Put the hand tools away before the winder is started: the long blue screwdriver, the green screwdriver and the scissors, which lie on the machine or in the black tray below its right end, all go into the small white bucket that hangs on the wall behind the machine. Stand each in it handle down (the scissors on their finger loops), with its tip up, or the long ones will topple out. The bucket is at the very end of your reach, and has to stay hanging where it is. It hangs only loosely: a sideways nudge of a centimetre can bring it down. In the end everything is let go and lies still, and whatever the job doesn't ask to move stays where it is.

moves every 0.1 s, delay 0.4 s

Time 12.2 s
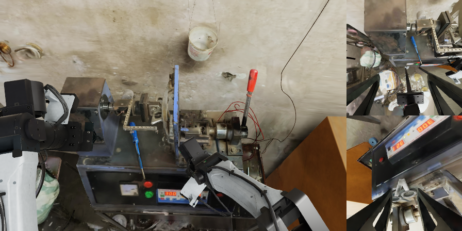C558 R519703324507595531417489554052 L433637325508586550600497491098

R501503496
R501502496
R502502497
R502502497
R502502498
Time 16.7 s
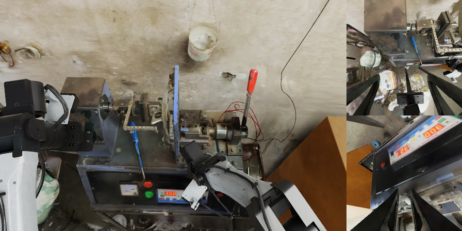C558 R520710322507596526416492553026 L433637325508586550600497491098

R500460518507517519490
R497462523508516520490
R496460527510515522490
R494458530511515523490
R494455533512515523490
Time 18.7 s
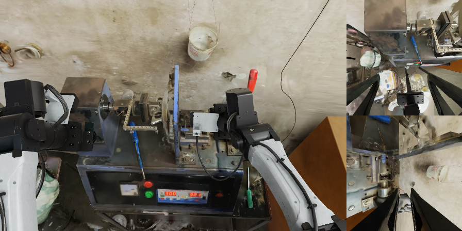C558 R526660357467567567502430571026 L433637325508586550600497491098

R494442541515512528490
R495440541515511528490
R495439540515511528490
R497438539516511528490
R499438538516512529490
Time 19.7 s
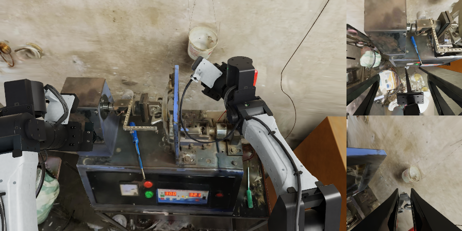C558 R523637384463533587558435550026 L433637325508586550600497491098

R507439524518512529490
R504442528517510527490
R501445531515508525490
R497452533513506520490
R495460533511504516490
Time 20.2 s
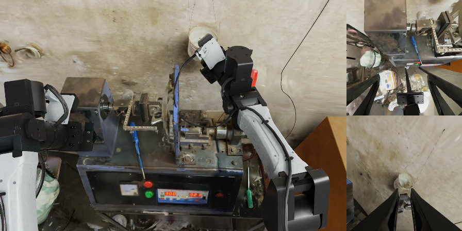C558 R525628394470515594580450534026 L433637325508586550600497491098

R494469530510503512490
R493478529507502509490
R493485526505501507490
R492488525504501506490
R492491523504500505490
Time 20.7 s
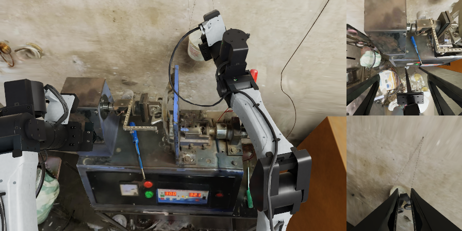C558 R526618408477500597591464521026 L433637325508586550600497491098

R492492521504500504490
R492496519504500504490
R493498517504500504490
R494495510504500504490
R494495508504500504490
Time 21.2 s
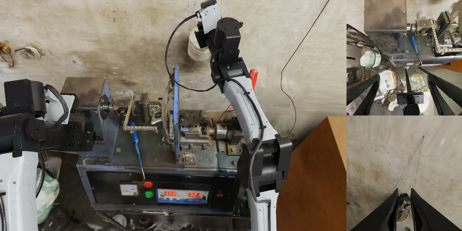C558 R524618420478497598592467520026 L433637325508586550600497491098

R494494506505500504490
R494490505507500505490
R495492503506500504490
R495491502506500504490
R494488502506500504490
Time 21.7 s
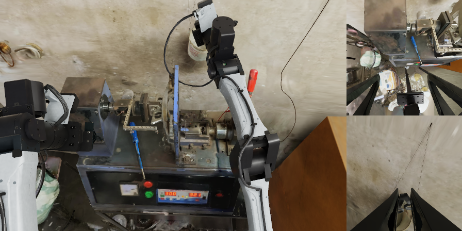C558 R523623427478498598592467520026 L433637325508586550600497491098

R494486501507500504490
R494487501507500504490
R495489500506500504490
R496489500506501504490
R496488500506501504490
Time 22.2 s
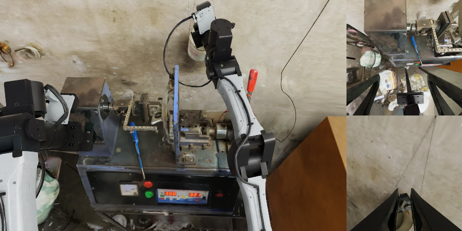C558 R522627430478498598592467520026 L433637325508586550600497491098

R496486499506500504490
R496485499506500504490
R496484499507500504490
R496483498507500504490
R496483498506500504490
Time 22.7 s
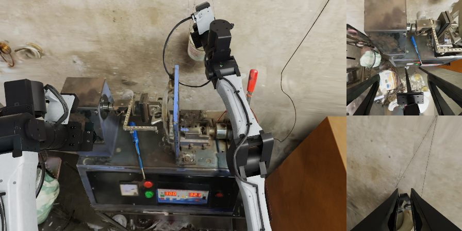C558 R522628430478498598592467520026 L433637325508586550600497491098

R498485498506500503490
R500488499504500502490
R501494500
R502499500
R502501500
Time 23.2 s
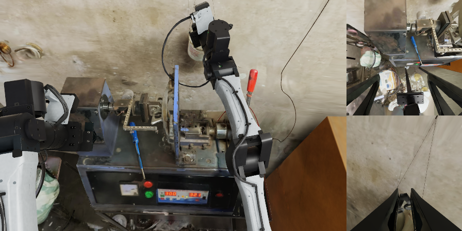C558 R520627430478495597593469519026 L433637325508586550600497491098

R501504501
R501505501
R501505501
R501504501
R501505501
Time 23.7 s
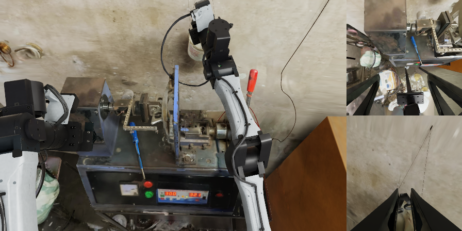C558 R520623430478491597593469518026 L433637325508586550600497491098

R501504501
R501504501
R501504501
R501503500
R500502500
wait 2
R500498499
R500498499
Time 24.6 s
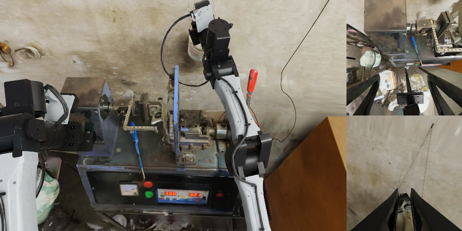C558 R520625430478492597593469519026 L433637325508586550600497491098

R501497499
R501492498
R500491498
R500491498
R502495499502498501490
R504500500502495501490
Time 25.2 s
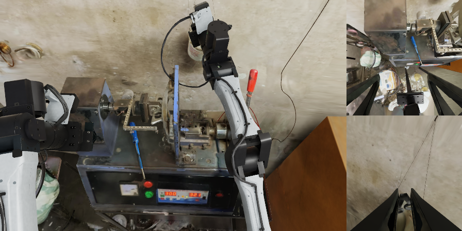C558 R520627430478494597593469519026 L433637325508586550600497491098

R503509502501494501490
R504512502501494501490
R505507501503495502490
R503505500504496503490
R501504499504497503490
R499501499505497503490
R499493498505497503490
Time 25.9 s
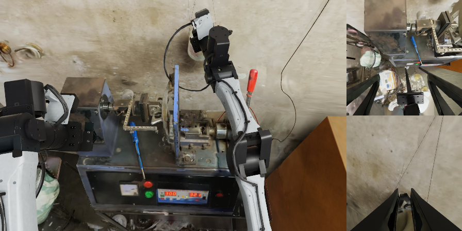C558 R521636433475498597592469523026 L433637325508586550600497491098

R500492499505498503490
R501496500504498503490
R502503501502499502490
R502508501
R501508501
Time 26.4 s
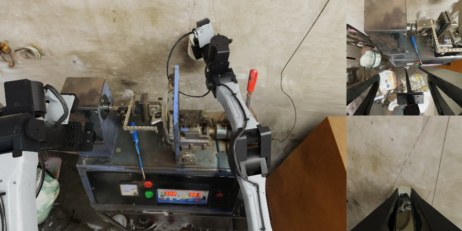C558 R522644434473497596592470525026 L433637325508586550600497491098

R501509502
R501509502
R501511503
R501515503
R500516503
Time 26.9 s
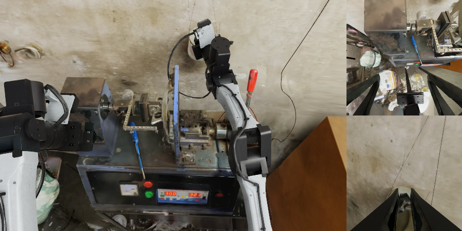C558 R522644434474495596592470524026 L433637325508586550600497491098

R500517503498498502490
R499516503498498502490
R499515503498498501490
R499516503497498501490
R499517503497499501490
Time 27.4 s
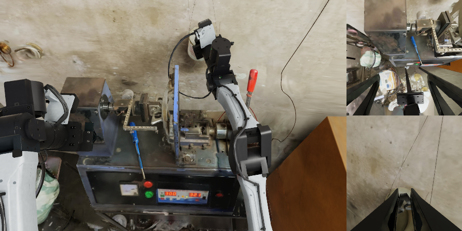C558 R523644434474493596593470523026 L433637325508586550600497491098

R499516503497499501490
R500515503
R500510502
R500504500
hold
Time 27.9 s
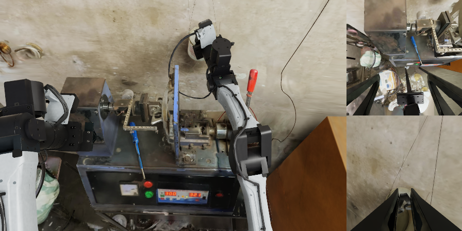C558 R523645434473492596593471524026 L433637325508586550600497491098

R500496499
R500494499
R500493499
R500493499
R500493499
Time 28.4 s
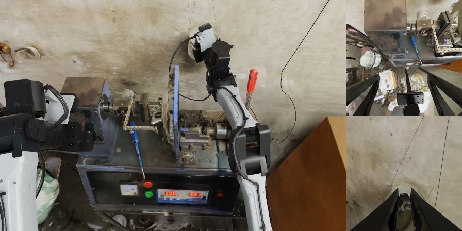C558 R523649435472495596593473525026 L433637325508586550600497491098

R500493499
R500494499
R500494499
R500494499501500500519
R500494499501500500519
R500494499501500500517
R500496499
R500497499
R500497499
R499497499
R500497500
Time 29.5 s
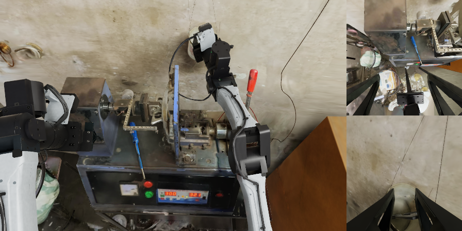C558 R523649435472494596593472525043 L433637325508586550600497491098

R500497500
R500497500
hold
R500502500
hold
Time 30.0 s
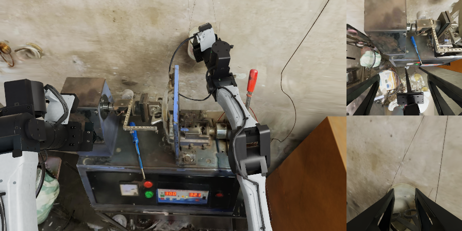C558 R523648435472494596593472525043 L433637325508586550600497491098

hold
hold
hold
hold
R499494496
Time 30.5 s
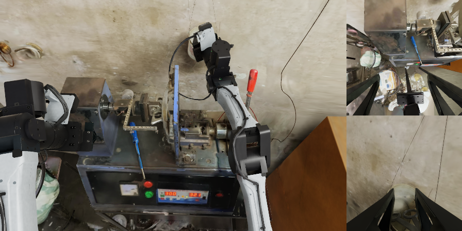C558 R523648435472495596593473525043 L433637325508586550600497491098

R498488492
R499486487
R501487484501500500500
R504492480
R505495477
R507498473
R509494471
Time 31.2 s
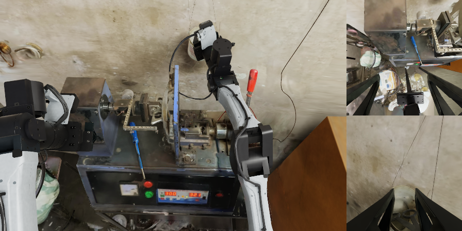C558 R523645433472495596593473525043 L433637325508586550600497491098

R511492467
R513490464503500500500
R517496463499500500500
R523502463496500499500
R520506473496500499500
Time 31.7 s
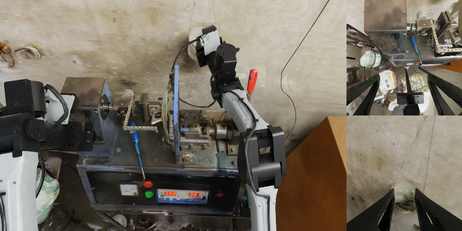C558 R525643422472497596593473526043 L433637325508586550600497491098

R522513475493501500489
R523521475489501500489
R526529470485501500493
R521525477487501500500
R522525477487501501500
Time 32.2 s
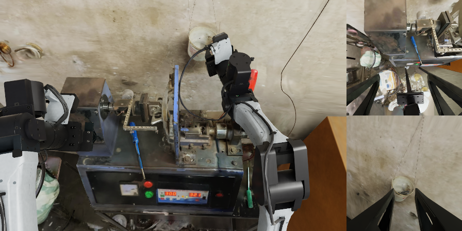C558 R532638407473499596593473526041 L433637325508586550600497491098

R522530475485501502500
R526538470482502502500
R521533478485501502500
R521532478485502502500
R521535475485501502500
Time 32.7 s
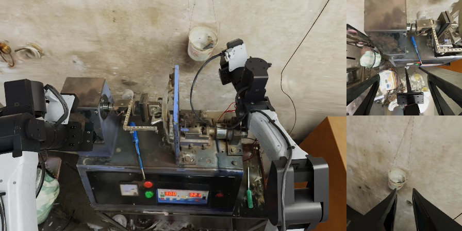C558 R542639397476509597593475526033 L433637325508586550600497491098

R525541469482502503500
R519534477485501503500
R519533478486502503500
R519538476485501503500
R523544471483502503500
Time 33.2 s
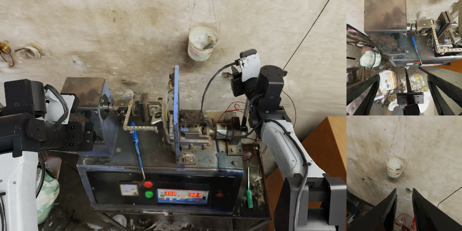C558 R551645387479522595594480526033 L433637325508586550600497491098

R527546471483502503500
R528546472483503503500
R525548473483502503500
R523550474483501502500
R522552475483501502500
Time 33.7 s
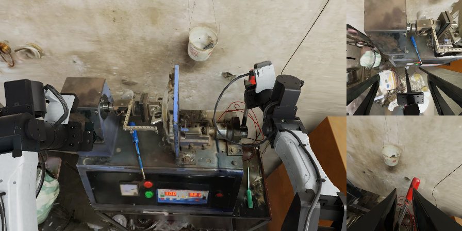C558 R562651378482534592596486524033 L433637325508586550600497491098

R522552476483500502500
R521554478483500503500
R520556479482500503500
R518562480481500504500
R516570480480500504500
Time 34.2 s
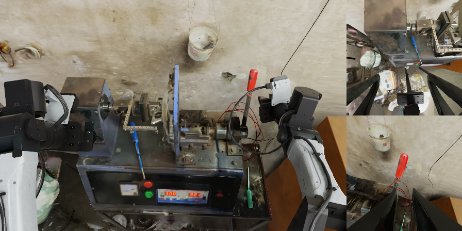C558 R574662369487548587598492519033 L433637325508586550600497491098

R515574479479500505500
R514573478479500505500
R507558483483499505500
R504557482484499505500
R504559482483499505500
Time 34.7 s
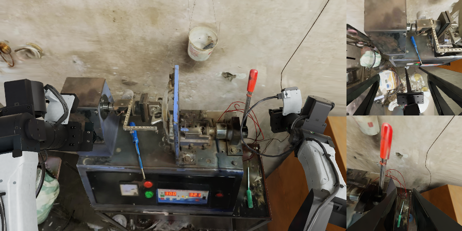C558 R584674363490559580599496515033 L433637325508586550600497491098

R506566479481499505500
R504559481483499505500
R503557480483500505500
R503556480484500504500
R506563478482501504500
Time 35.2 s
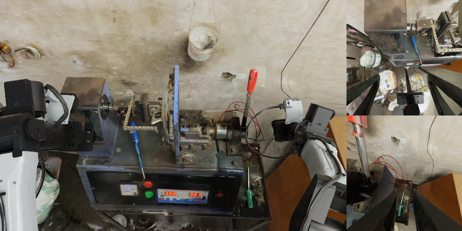C558 R590688359490570571599501513033 L433637325508586550600497491098

R504555480484500503500
R504555478483500503500
R505554478483500503500
R508560476482501504500
R505552478484501504500
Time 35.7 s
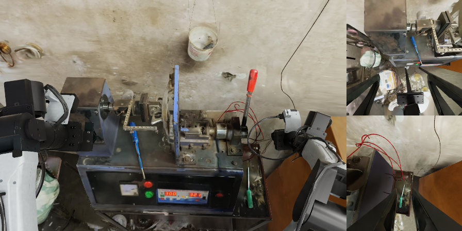C558 R593703354488579560599506511033 L433637325508586550600497491098

R503552476484501504500
R503552477484501503500
R505559475482501504500
R503552475484501504500
R500552472483500504500
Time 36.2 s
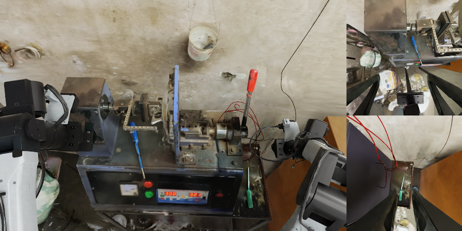C558 R596716349487586549599510507033 L433637325508586550600497491098

R497553472483500504500
R496559471481500504500
R494552471483500504500
R490552468482500504500
R488552468481500504500
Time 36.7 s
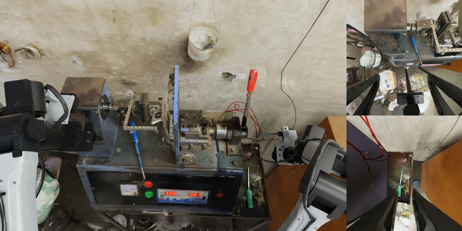C558 R600729346487591539599512503033 L433637325508586550600497491098

R486559468480500504500
R486552467481500505500
R481552466480500505500
R476551469480500505500
R473557470478500504500
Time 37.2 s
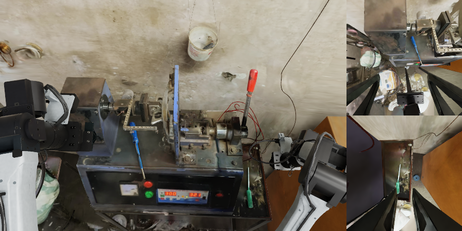C558 R601742342487595527599514501033 L433637325508586550600497491098

R474548468480500505500
R474549471480500505500
R475549477481501505500
R476549483482501504500
R473549484483501504500
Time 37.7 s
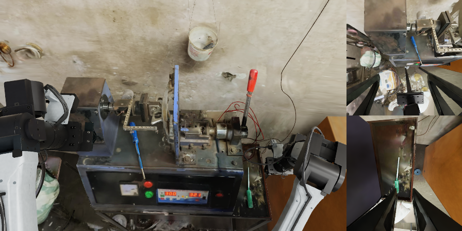C558 R598757340486598514599515499033 L433637325508586550600497491098

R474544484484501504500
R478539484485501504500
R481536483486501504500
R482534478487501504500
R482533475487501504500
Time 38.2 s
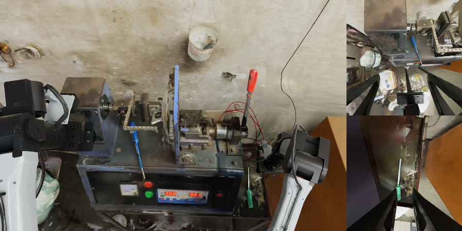C558 R594769345485599505599515498033 L433637325508586550600497491098

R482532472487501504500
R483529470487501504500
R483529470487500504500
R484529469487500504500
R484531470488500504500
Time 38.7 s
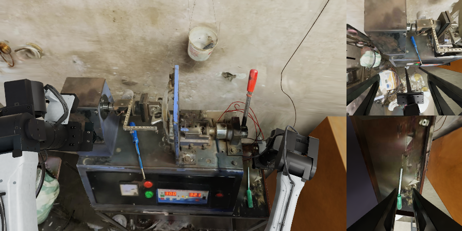C558 R592775352485599505599515498033 L433637325508586550600497491098

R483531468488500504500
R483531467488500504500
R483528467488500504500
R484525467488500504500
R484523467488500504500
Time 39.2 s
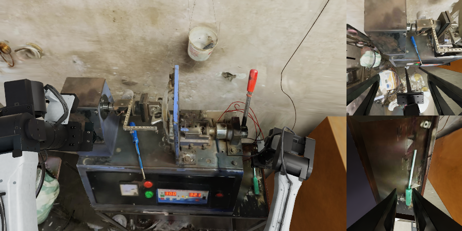C558 R592778354485599504599515497033 L433637325508586550600497491098

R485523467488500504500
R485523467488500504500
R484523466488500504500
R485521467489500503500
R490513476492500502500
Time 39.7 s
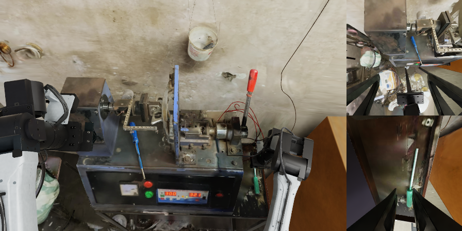C558 R592779354485599504599515497033 L433637325508586550600497491098

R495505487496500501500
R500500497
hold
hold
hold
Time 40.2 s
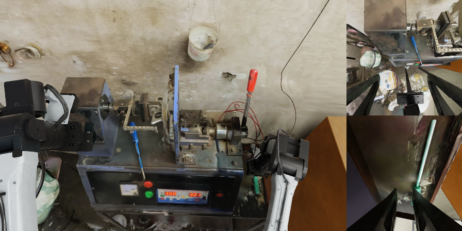C558 R588785346482598494598518496033 L433637325508586550600497491098

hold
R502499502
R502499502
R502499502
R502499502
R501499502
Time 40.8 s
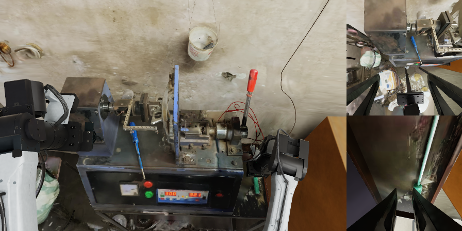C558 R587785345482598493598518495033 L433637325508586550600497491098

R508499512502501499495
R514499521503503499495
R521499531504504498500
R521502529503505499500
R518505518501505500500
R509506503498504501500
R502512496496503502500
R498516496496502502500
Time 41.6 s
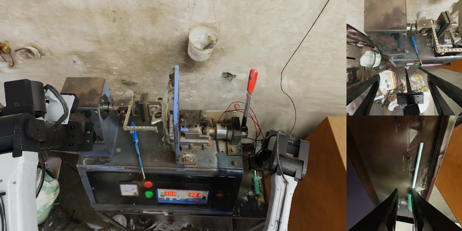C558 R592784354484599500599516495029 L433637325508586550600497491098

R499518501497501501500
R498516500
R499511499
R499509497
R498510497
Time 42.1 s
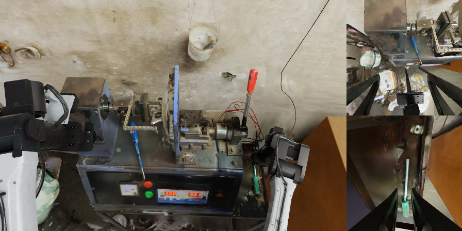C558 R596786359485599502598515492029 L433637325508586550600497491098

R498512497
R498513496
R498510495
R498507496
R499504499
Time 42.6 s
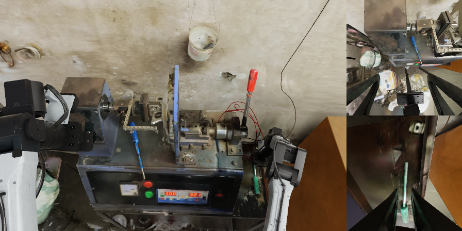C558 R596790360484599501598516491029 L433637325508586550600497491098

R499503499
R499503499500501500472
R499504498499501501472
R499504498499501501488
R499504498500500501488
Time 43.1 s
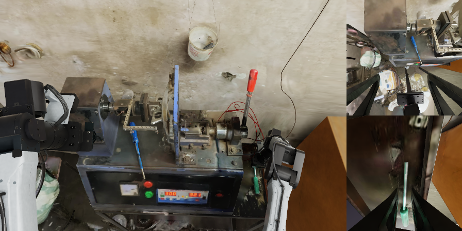C558 R596792359484599500598516491029 L433637325508586550600497491098

R498503497500500500488
R498503498
R498503496
R498503496
R498503496
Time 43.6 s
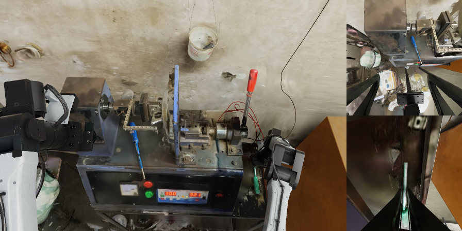C558 R596792359484599500598516490013 L433637325508586550600497491098

R498503496
R498503496
R498503496
R498503496
R498503496
R498503496
R498503496
R498503496
R498503496
R499498495
R499494494
R501486492
R502479492
R505467491500500501490
R508456496
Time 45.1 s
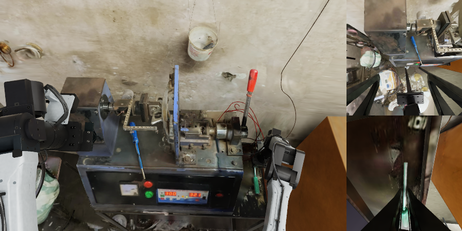C558 R596792359484599501598516490013 L433637325508586550600497491098

R515441504507500500490
R520430514512499499490
R523418522517499499490
R519435526516498499490
R518434524516498500490
